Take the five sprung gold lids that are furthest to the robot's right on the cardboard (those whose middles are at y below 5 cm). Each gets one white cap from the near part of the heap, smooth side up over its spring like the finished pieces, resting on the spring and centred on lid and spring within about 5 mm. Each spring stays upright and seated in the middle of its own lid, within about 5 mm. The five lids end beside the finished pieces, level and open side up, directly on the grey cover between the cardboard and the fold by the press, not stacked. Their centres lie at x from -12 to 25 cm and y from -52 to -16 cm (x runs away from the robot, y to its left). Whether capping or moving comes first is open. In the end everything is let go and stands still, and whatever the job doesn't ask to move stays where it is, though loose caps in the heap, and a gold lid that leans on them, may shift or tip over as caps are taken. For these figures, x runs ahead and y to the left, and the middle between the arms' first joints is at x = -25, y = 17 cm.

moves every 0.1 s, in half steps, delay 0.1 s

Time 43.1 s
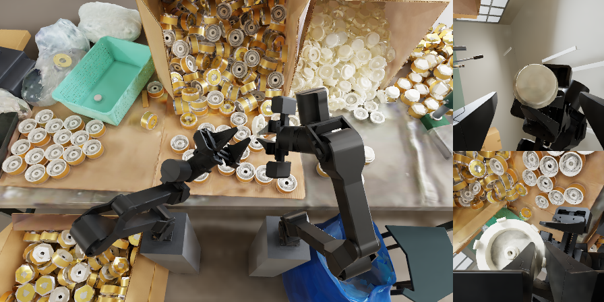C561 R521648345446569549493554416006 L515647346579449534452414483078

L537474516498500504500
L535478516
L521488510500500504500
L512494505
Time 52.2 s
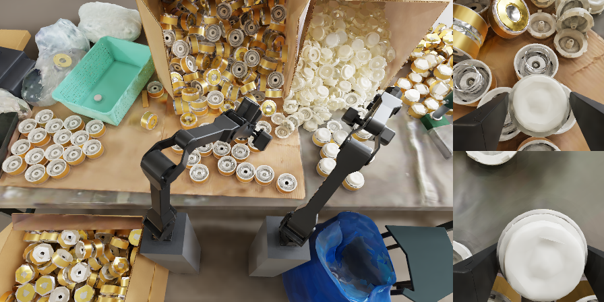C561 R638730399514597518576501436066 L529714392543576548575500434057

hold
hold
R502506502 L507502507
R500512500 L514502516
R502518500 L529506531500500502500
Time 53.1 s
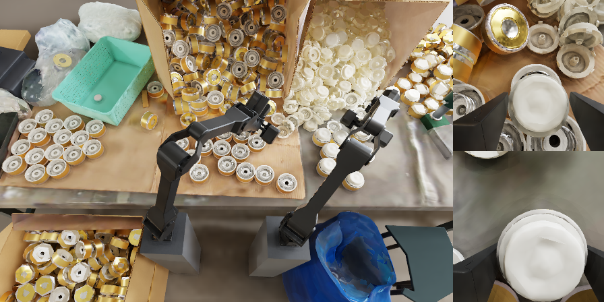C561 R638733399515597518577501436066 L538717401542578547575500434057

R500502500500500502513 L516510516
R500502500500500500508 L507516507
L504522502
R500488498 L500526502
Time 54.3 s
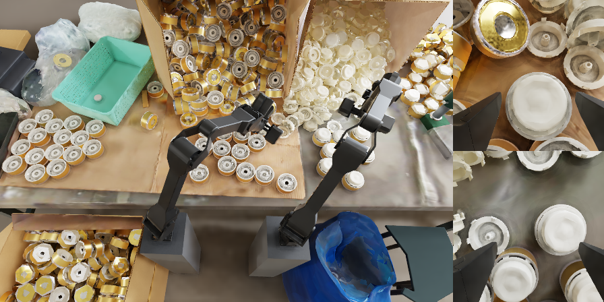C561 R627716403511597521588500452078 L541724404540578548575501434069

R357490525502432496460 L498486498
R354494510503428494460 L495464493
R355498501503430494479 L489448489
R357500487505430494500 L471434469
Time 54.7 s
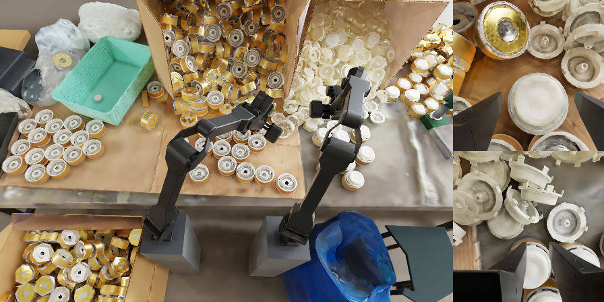C561 R598714406502597526600498498021 L540719403540579547575501434069

R358504477504430496500 L457424453
R369506468507432495500 L441420435
R379508461507436495500 L433414426
R411508464504452496500 L441428435
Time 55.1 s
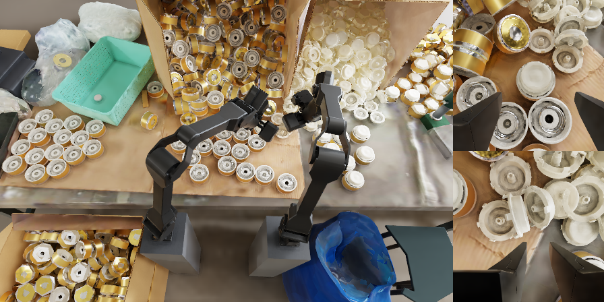C561 R571714401492595528589495545021 L531703393540578548575501434069

R437508471504466498500 L453444449
R465504484504480498500 L473470469
R481502492502488498500 L488484483
R492500497 L497496494
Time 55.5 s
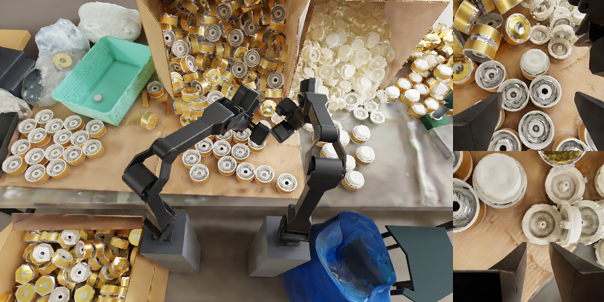C561 R559715396486595529577492563021 L523693385540578548575501434069

R498500498 L498498496
hold
hold
hold
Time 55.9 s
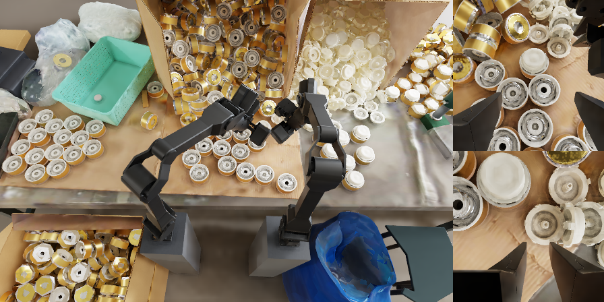C561 R559715395486595528577492564021 L523693384540578548575501434069

hold
R496510504 L502492496501496492509
R493522505 L507486493502492484509
R485546510 L516466484500486464505
R480562516 L525448473500484448500
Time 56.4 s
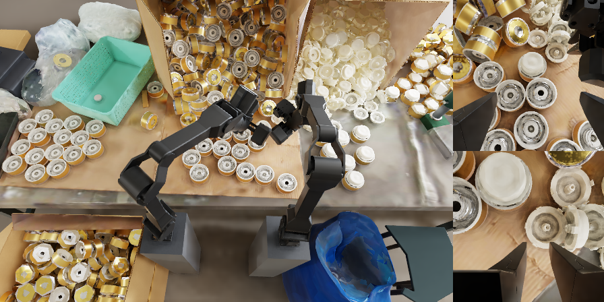C561 R558718396486595529576492564021 L524690383544574550578496438078

R482566514 L525432458498484429500
R489558511 L521422450494484421500
R493544507 L512420441489490418500
R498534504 L507420432485496418500
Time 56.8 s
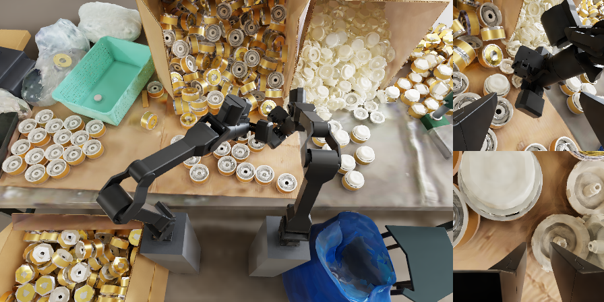C561 R555730398486595529576492564021 L529676375568548556573456448078

R502520502 L496424425482502420500
R502512500 L488426420480508421500
R500504500500500500485 L477430415478516423500
R500502500500500500485 L469434410478522423500
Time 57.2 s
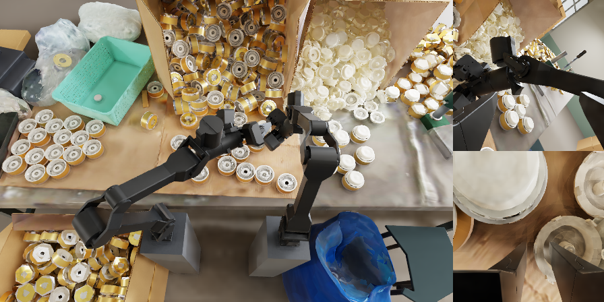C561 R555734398486595529576492564015 L529660361585511552537418456078

L458444405478530427500
L450448402477534431500
R498490500 L446462408478538439500
R494480497 L443470409482538446500
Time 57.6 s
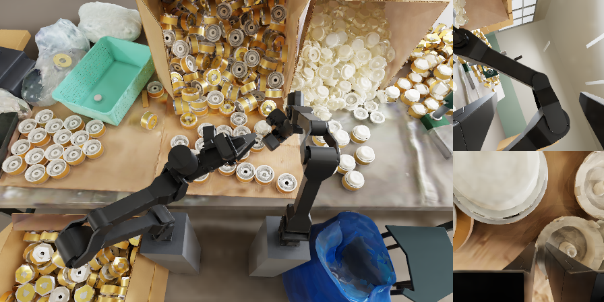C561 R555734398486595529576492564006 L520648342589473536484406469078

R486448497500504502506 L455484435486530460500
R480422498502506504500 L467492452491524473500
R466396496505522513500 L481496474496514485500
R456384493506534519500 L490498485499508494500
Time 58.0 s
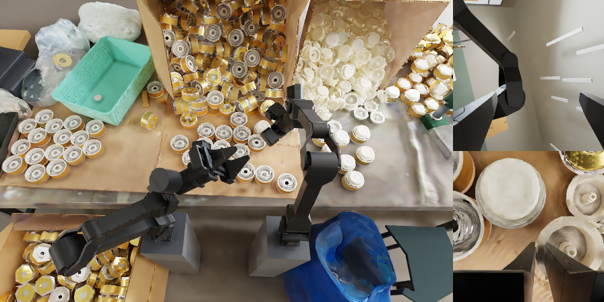C561 R552722398485594529579493561006 L512644329585452522455412483078

R445376484505552531500 L497500494
R442376478506562541500
R441376466503568549500
R440378457501566550500
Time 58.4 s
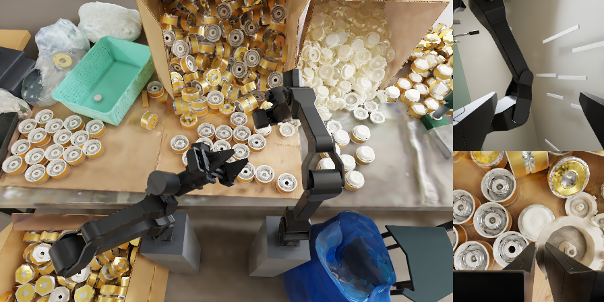C561 R541698395479590539596511527006 L511644328585451521453413484078

R443380446496564554500
R448386438494562556500
R454390427492560559500
R454394419489558561500
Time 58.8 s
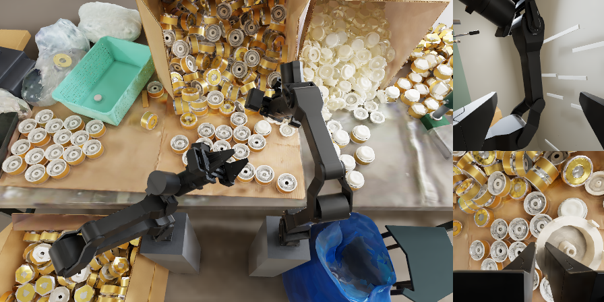C561 R530674385468581549588544483006 L511644328585451521453413484078

R461400409485554565500
R468406404483550565500
R475412397479548566500
R480418391475546568500
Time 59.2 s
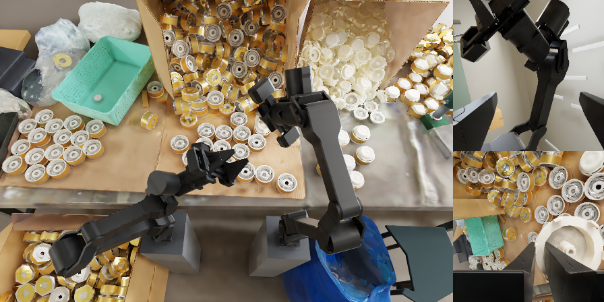C561 R523654367456571555549571449006 L511644328585451521453413484078

R488428388471542567500
R494436389469538567500
R497456413470528553500
R499474436474520539500
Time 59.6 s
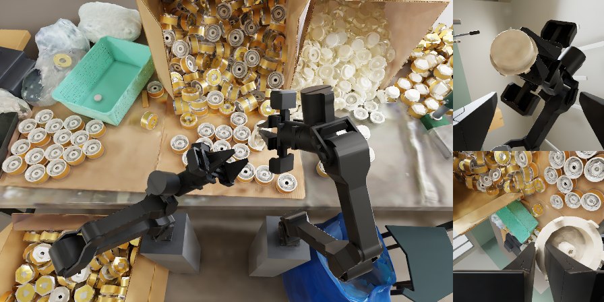C561 R521640345444560557498568427006 L511644328585451521453413484078

R500486462484512522500
R500492478491508513500
R501496490495504506500
R500498496
